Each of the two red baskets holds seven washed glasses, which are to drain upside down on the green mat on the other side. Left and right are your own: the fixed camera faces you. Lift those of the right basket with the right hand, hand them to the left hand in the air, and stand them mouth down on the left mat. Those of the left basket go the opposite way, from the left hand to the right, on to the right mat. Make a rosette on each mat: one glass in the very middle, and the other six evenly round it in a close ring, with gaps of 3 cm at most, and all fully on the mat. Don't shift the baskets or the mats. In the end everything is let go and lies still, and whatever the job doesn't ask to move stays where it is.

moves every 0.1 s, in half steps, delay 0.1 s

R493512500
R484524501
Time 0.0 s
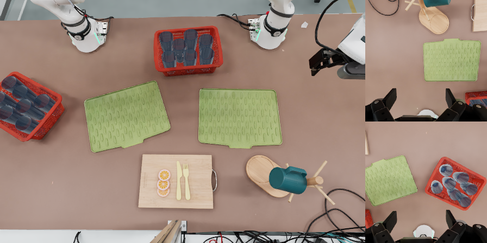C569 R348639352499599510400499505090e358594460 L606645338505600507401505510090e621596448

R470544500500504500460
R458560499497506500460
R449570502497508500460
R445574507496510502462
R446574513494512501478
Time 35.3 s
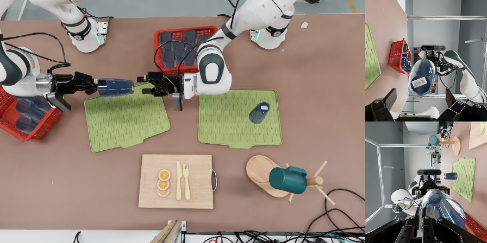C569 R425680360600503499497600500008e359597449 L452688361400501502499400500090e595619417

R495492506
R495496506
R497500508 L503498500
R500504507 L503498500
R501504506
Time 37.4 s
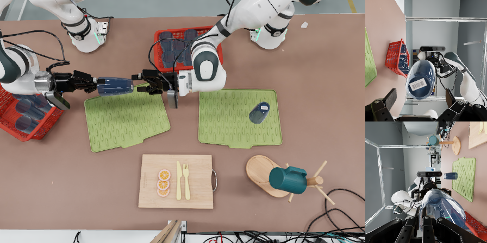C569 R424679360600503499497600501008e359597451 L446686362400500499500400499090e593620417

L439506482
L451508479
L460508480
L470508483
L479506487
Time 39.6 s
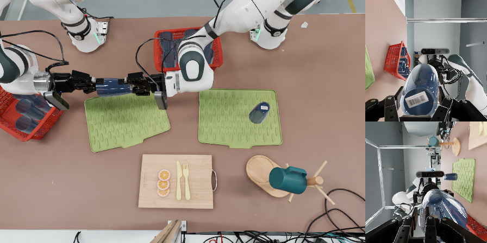C569 R424679360600503498497600501025e359597451 L435688360400502497498400500065e586626416

R457502501500500500506 L557494500
R438502499 L582494503
R420504498 L602490506
R410506498502502501500 L619486510
R407510499502502507500 L626488511498504499490
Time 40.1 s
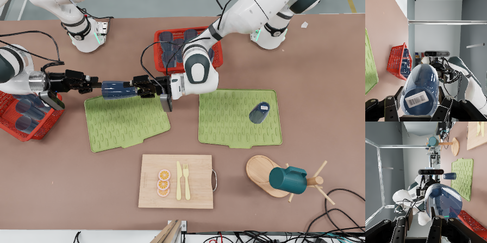C569 R418679360600504498496600500037e358597451 L442690358400502496498400499065e589624415

R407516499502502514500 L628490515496506495490
R411520499505502521500 L625494515493510485490
R414518502507502528500 L623496515493512480490
R414518502509504532500 L621496514493514472490
R414518502508508536500 L619498513494514468490
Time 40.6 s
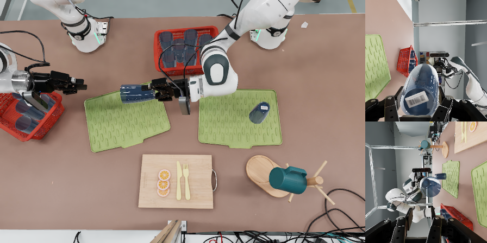C569 R403682360599515498485599501037e355597452 L460691354400509498491400503065e598617418

R415518505508508536500 L621502511493514465490
R414518506508510536500 L620506509494514464490
R414520506508510536500 L621510507494512464490
R414520506510510534500 L620512506494512464490
R414522506510508534500 L618514508494510464490
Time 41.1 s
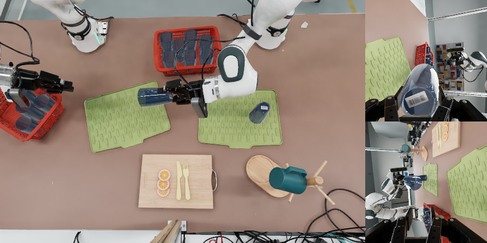C569 R389686361593537496463593504037e354595459 L477693351405530505471405511065e603610424

R414522506510508534500 L618514508494510464490
R414522506508510536500 L619516510494510464490
R414522506508510536500 L619516510494512461490
R415520507510510534500 L621516511496512462490
R414520509510510534500 L621514511496512462490
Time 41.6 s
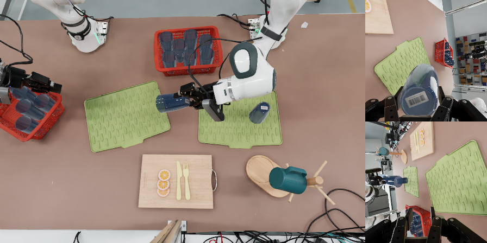C569 R373691361580559495441581508037e353594465 L495697345416554508449417522065e606606429

R412520508510510534500 L619514513497512463490
R412522508508510536500 L620514516499512464490
R414522509508510536500 L621516517499512464490
R416522510510510534500 L621516517500510463490
R416522510508510533500 L623516518500510463490
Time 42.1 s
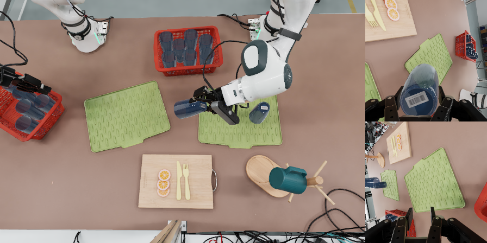C569 R360695362566575494426566512037e353593468 L510700341429570508435430531065e609604431

R416522510508510533500 L621516517500510463490
R416522510508510536500 L621514517498510462490
R419522510508510536500 L623514515498510462490
R420520511508510536500 L623514515500510463490
R420520511507510535500 L623514515500510463490
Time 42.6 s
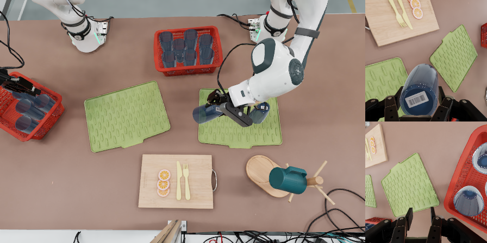C569 R345699362548588495414548517037e354593469 L528704337447585507424449540065e610603433

R419522512507510535500 L622514513501510461490
R418522514508510533500 L621514511501508461490
R418524517508510533500 L621512511500508460490
R418526517508510533500 L621512511498508462490
R417530519507510535500 L619516513498508462490
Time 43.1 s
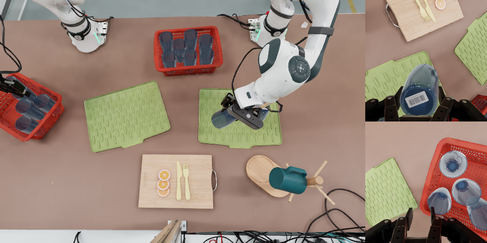C569 R330702362526596496406527521037e354593470 L545707333468595504418470548065e612602434

R419534520507510535500 L620520516500508460490
R420536521509510532500 L616532518500506460490
R421538519509510529500 L613540518500506463490
R420538518506508522500 L604558524502504467490
R417542516505508516500 L597572524501502471490
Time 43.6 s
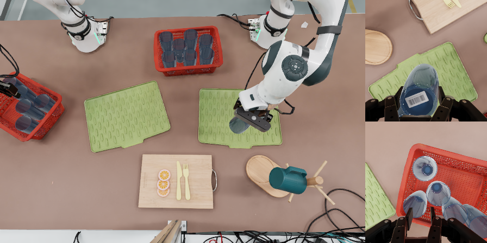C569 R317705364506600497403506524037e354593469 L561711330489599499417491555065e612602433

R418550514506506509500 L582586523503500480490
R421554514506506505500 L571588522503498485490
R435550512508504503500 L558572525505496489490
R446550510508502503500 L551562525506496492490
R455546507506500502500 L547552524505496494490
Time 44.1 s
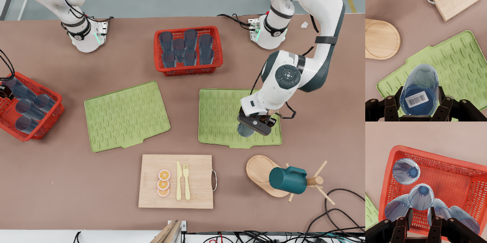C569 R306709365501600497404502527037e353594466 L569724329497600499418499557065e612604430

R460544503 L547546524505498494490
R462542504 L545542526505498494490
R466538505 L545536526505498494490
R471536506 L543530526505498494490
R475534507 L543528526505498494490
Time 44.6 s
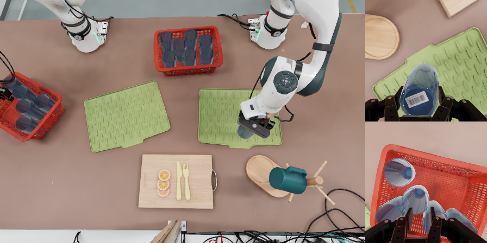C569 R303714365500600498404501527037e352594463 L571731329497600498417499556065e611606427

R478534506 L544528528505498494490
R478536506 L545528526505498494490
R480536507 L545528526505498494490
R480532507 L543524526505498494490
R481528509 L540518527505498494490
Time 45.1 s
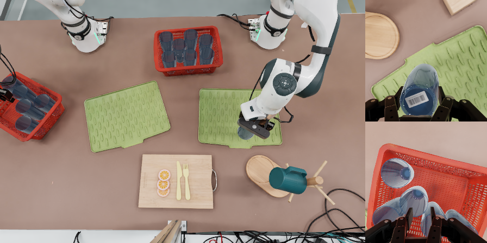C569 R302716365500600498404500527037e351594461 L571734329497600498417499556065e611607426

R481526509 L540514527505498494490
R483524510 L540510527505498494490
R483522510 L540510527505498494490
R485520507 L540510527505498494490
R490516503 L534506525506498495490
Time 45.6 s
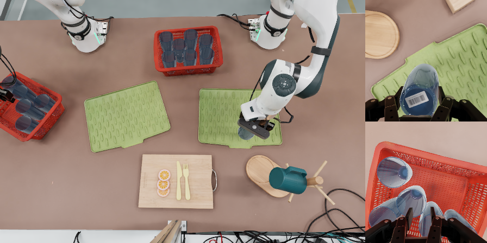C569 R301718366500600499404500527037e351595460 L573735330498600498418500557065e611607426

R497508498 L525500521505498496490
R501500496 L514494515
R502494494 L503488512
R504492495 L500488510
R504494498 L497490508
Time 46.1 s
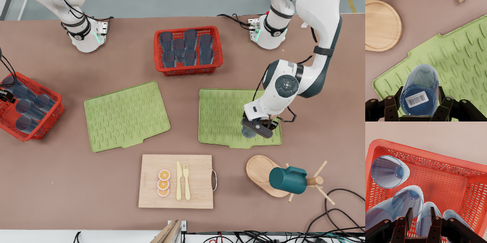C569 R299720366500600500404500527037e350595458 L577737332500600500417500556065e612606426

R504498501 L496496505
R503500502
R505500504
R503500502 L500504497
R503500502 L500504497
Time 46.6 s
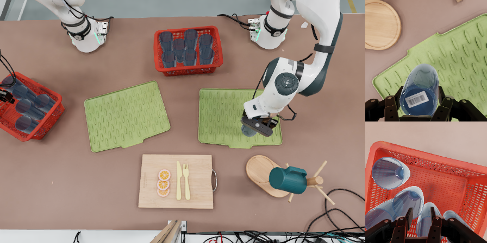C569 R299719366500600499404500527037e350595458 L577736333500600501417500556065e612606427

R503500502 L501502496
R503498502 L501502496
L501502496
L500502497
L498502496
L498502496
L498502496
L498502496
R501512498 L498510496496500499490
R501526498 L499518494491500498490
R501542498 L499524494491500498490
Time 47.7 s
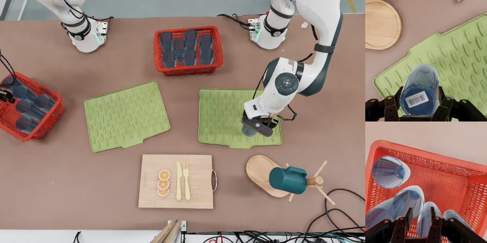C569 R300719366500600500404500527037e350595458 L577736333501600500417501556065e612606427

R500556500 L497530498493500500490
R498568499 L496526499
R497572498 L496522499
R497570498 L495516496
R498566499 L495510496
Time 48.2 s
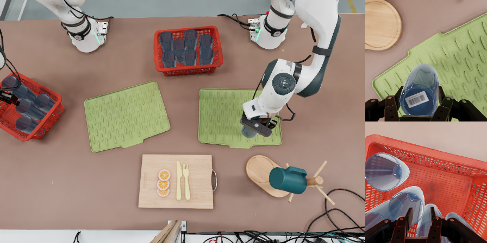C569 R300727366501600501404501527037e349597454 L577739333502600498417502556065e612606426

R498556499 L497508498
R498548499 L497506498
R499534502 L497506498
R499522502 L497506498
R499516502 L497504498497498500515
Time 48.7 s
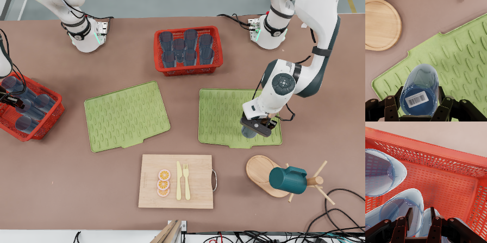C569 R300734366501600501404501527037e348598449 L577739332501600498417502556065e612606426

R500512500 L498502499500498500515
R499512502 L500490500500500500515
R499512502 L501478498500500500510
R500512503499500502464 L501460498
R500508503499500502464 L501440498
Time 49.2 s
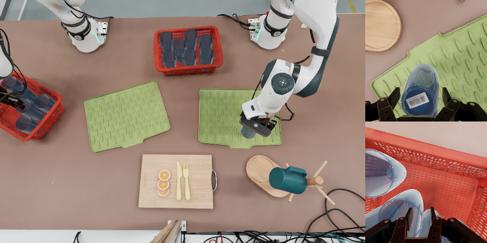C569 R300735366501600500404500527037e348599448 L576740332501600497417503555080e612606427

R500506500499500502464 L502416504
R498502499500500500479 L503400510
R499500502500500500491 L494388515
R499500502500500500491 L483386520
R499500502500500500491 L480412520
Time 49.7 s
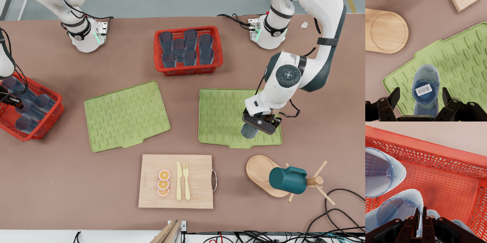C569 R300736366500600500404500527009e348599448 L577727330502600495417505555080e613603432

R499486502 L468424524506500505500
R499472502 L458434524507498508500
R499444502 L444442526511496513510
R499418502 L435444527513494517510
R499390502 L434452529512494521510
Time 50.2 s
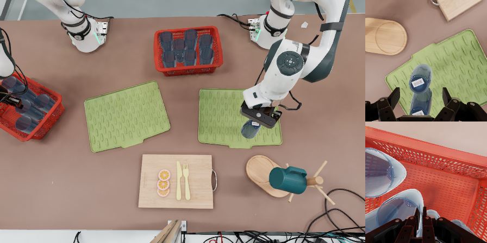C569 R300735365500600500404500527009e348598449 L571714332500600495417503555085e613600437

R499370504 L435460527512494524500
R496374509 L445468527512496521500
R495374514 L448472527512498521500
R493378517502504504491 L447472525512498524500
R491382518504504505491 L447474525512498524500
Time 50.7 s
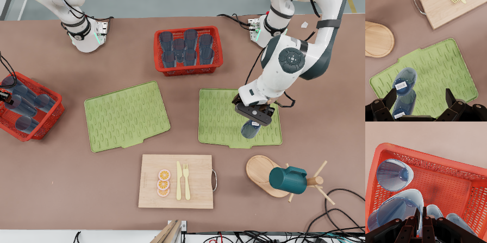C569 R301718364502600498403502525009e350595458 L560710334489599499414491550090e613600438

R495380516504506505491 L442472525513500527500
R501378516504506505491 L439472525512500528500
R504392515504504505492 L446474523511502525500
R525404513505504504492 L440474521510502527500
R545416513503504502492 L433472520510500530500
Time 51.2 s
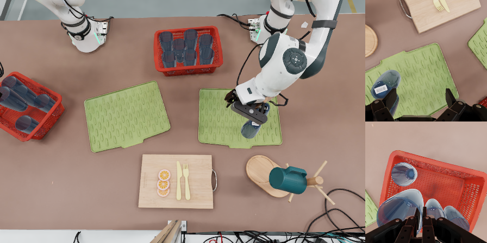C569 R302701364503600498403503525009e352594466 L551709337476597503414478546090e612600438

R566436511504504495492 L425472522512500534500
R581452512501502488492 L421472519511498535500
R589466511499500474492 L420472518510498537500
R595474510498500466492 L419474515510498537500
R595480513496498462492 L419478512510498537500
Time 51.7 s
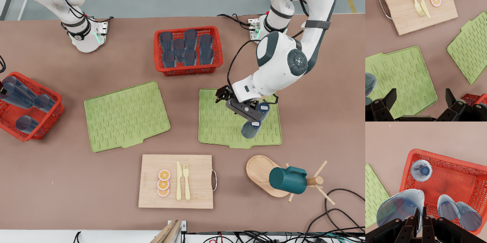C569 R315695363511599498404511525009e354593470 L538705342459591507417460540090e612600438

R594482514495496459492 L417480511508498536500
R594482514494496458492 L416482510508496536500
R595484515495494456492 L416480510507496538500
R595484515495494456492 L416480510507496538500
R595484513495494456492 L419478510507496538500
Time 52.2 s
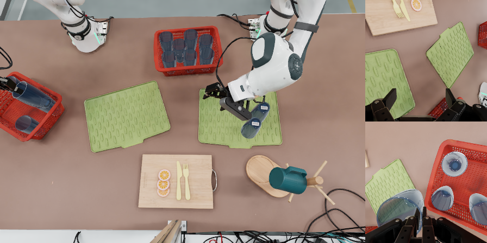C569 R333695362537593495410537522009e354593470 L524702345442581510425442532090e611601437

R595486510495494456492 L420478511507496538500
R596488508495494456492 L420478511507496538500
R594490507496494458492 L419478510507496538500
R594494504496492458492 L420478508507494538500
R592494503496492458492 L418476507504494538500
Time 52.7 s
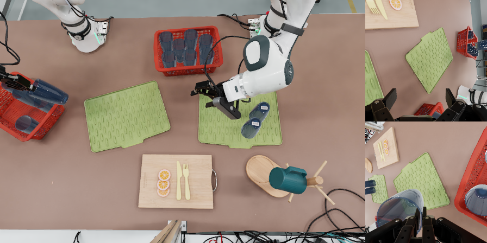C569 R351694363561579492423561517009e353593469 L510700348427568512436427524090e610602434

R593496501495492456492 L418474507504494538500
R590494502496492455492 L418472507504494538500
R592494503496492455492 L419472505504494538500
R590492502496492455492 L419470502504492538500
R592492500496492455492 L418470500506492539500
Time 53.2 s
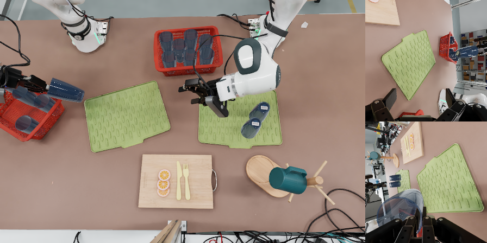C569 R369695362581559492442581511009e353594463 L496698352415552511450415517090e608604431

R592492500496492455492 L417468499506492539500
R593492501496492455492 L416466496506492539500
R593492501496492455492 L415466495504490538500
R593492501496490455492 L415464495503490540500
R593492501495490456492 L415464495503490540500
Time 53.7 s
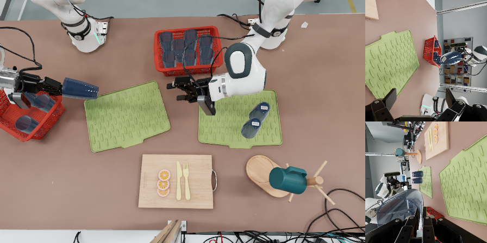C569 R387696361594534493467594506009e353596454 L482696356407534509466406509090e605607427

R594492500495490456492 L415464495505490541500
R594490500495490456492 L415462495505490541500
R596490501495490456492 L414460496505490541500
R594490500496492462492 L415460495504490538500
R587490497497492470492 L420460494502492534500
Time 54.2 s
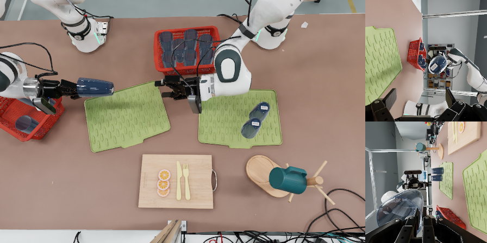C569 R404696361600508495492600502009e355601442 L469694359401516506484401501090e602612421

R564486497498494479492 L435462490500492527500
R554482497498494486492 L446462485498492523500
R545478496499494492492 L455462484497494518500
R541476495498494493492 L459464485497494518500
R541478495499496494492 L462464484497494515500
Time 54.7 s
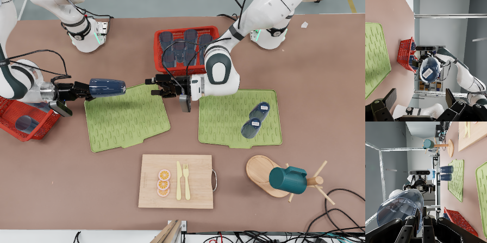C569 R416698361600499496502600501009e357604436 L459692361400507504493400498090e599617417

R534482495 L467468484497494515500
R530486497 L470470483496494512500
R527488497 L473472483496492512500
R527488497 L473472483496492512500
R527488497 L472474484495492511500
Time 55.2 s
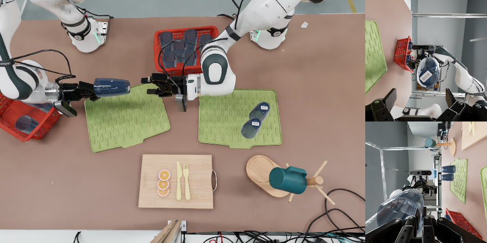C569 R421697361600497497503600501009e358604436 L456691361400505504495400498090e598618416

R527488497 L473474483496492509500
R521488498 L477474481496492509500
R516488499 L481476481496494509500
R510488500 L485476479496494509500
R508488499 L487478481496494509500
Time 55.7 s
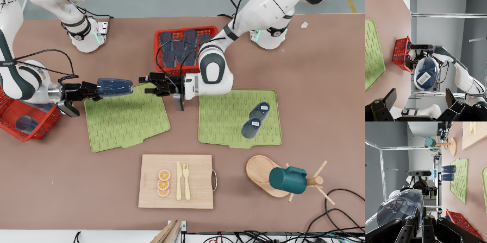C569 R423697361600497497503600501009e359604435 L454690362400504504496400498090e597619416

R508488499 L487476481496494509500
R506488499 L489480485497494508500
R503490500 L494486488496496505500
R500492500 L498494493
R497494500 L502498494
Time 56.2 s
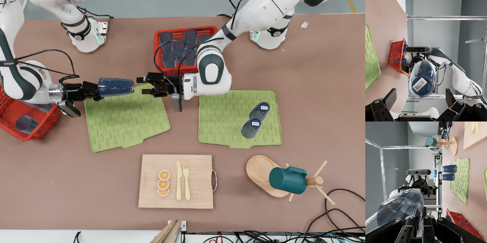C569 R425696360600497498503600500009e360604435 L452688360400501502499400500090e596620415

R497496500 L504500498
R497498500
hold
L502500504
L502500504
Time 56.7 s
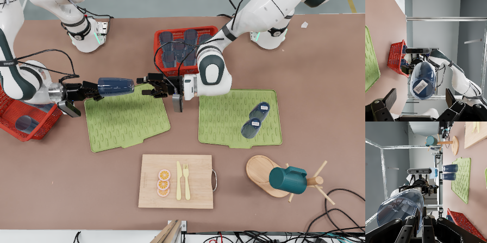C569 R425696360600496498504600501009e360604435 L452687359400500501500400500090e597620415

hold
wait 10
L489498502
L476498502
L456496502
L436496500500498500500
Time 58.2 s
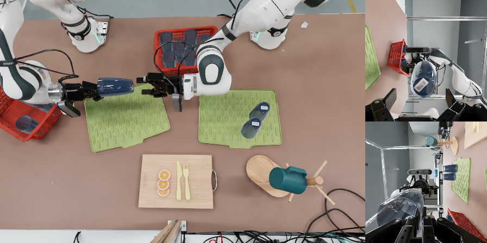C569 R424696360600496498504600501009e360604435 L451687360400501501499400500090e596620415

L422498495
L415502490
L422508485
L430512481
L444512479
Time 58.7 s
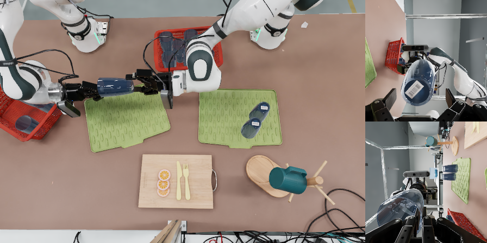C569 R424696360600496498504600501009e360604435 L441686362400502501498400501090e591623415

L454512479
L464510481
L473510483
L481510486
L482510487
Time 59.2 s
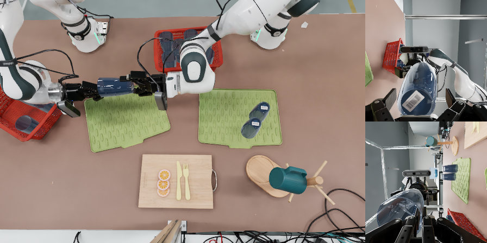C569 R424696360600496498504600501009e360604435 L436686361400501500499400500090e588627414

L484510488501500498460
L483510490501500498460
L485508494503500500460
L488506496503500500460
L491502498503500500460
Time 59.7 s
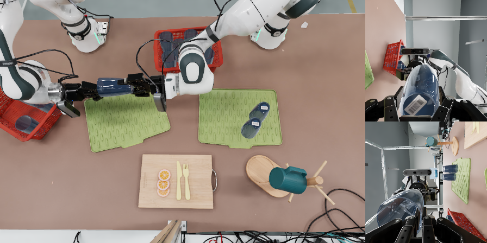C569 R424696360600496498504600501009e360604435 L435687359400501500499400501066e586628413

R505500504 L494502501503502500460
R506500505 L496502502501502498460
R509500504
R509500504
R509500504
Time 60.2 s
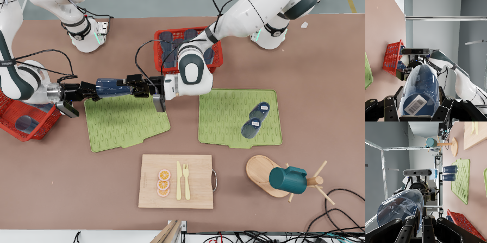C569 R423696360600496497504600501009e359604435 L434687359400501500499400500066e586629413

R509500504
R508500506500496500528
R506500505500496500528
R496500505500496500528 L512500504
R483502503499498502517 L528498503
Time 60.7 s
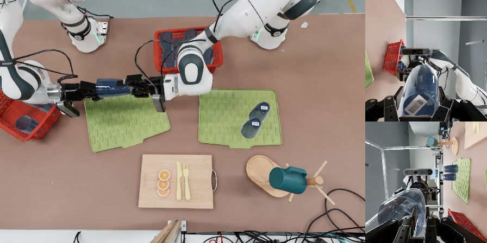C569 R424695360600496498504600501025e359604435 L434688359400501500499400499066e586629413

R461504499499500502505 L557494500
R444504496 L582492503
R423502493 L605492510
R414504492500504503500 L620486519
R410506494501506508500 L627486526495504496490
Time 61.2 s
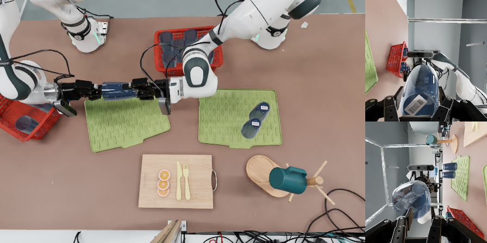C569 R419695362600497500503600501036e358604436 L441690356400502499498400498066e589627413

R412510495502506514500 L627488533493504492490
R416508500506508522500 L628492539491508486490
R417504501507508528500 L625494542488510479490
R419502505510512534500 L625498542488512472490
R418498507509514539500 L626500541489512467490
